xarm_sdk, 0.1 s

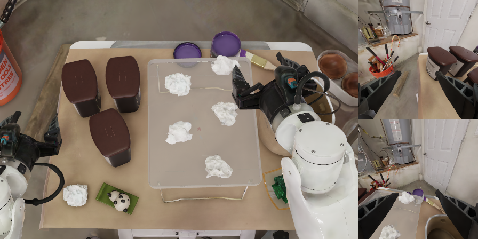R 542 -150 241, 90 21 -39, 21 -98 -4, 85. L 495 315 99, 88 -12 -46, -11 -99 5, 85. Camera 84 19 1054, 39 -1 -92, -3 -100 0
right.set_servo_cartesian([541.6, -149.9, 241.5, -174.1, -67.0, 6.9])
right.set_gripper_position(846)
left.set_servo_cartesian([494.6, 315.3, 99.5, 174.0, -62.4, -0.7])
left.set_gripper_position(850)

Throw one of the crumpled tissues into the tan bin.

right.set_servo_cartesian([539.8, -119.8, 232.0, -178.7, -56.6, 15.1])
right.set_gripper_position(845)
